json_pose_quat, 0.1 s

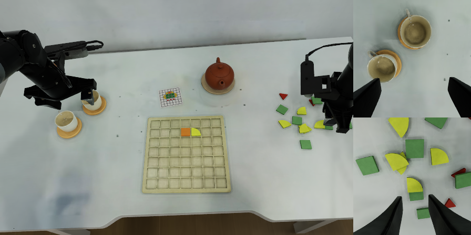R 363 -366 52, 2 -7 -100, 97 -26 3, 34. L 411 288 120, 17 -2 -99, 6 -100 3, 83. Camera 20 -2 630, 54 4 -84, -3 -100 -7
{"right": {"position": [0.363, -0.366, 0.052], "rotation": [0.034, 0.793, 0.608, -0.016], "gripper": 0.034}, "left": {"position": [0.411, 0.288, 0.120], "rotation": [0.013, 0.996, 0.031, 0.086], "gripper": 0.083}}

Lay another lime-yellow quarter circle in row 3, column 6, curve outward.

{"right": {"position": [0.365, -0.370, 0.040], "rotation": [0.038, 0.791, 0.611, -0.015]}, "left": {"position": [0.411, 0.288, 0.119], "rotation": [0.013, 0.996, 0.032, 0.086], "gripper": 0.084}}
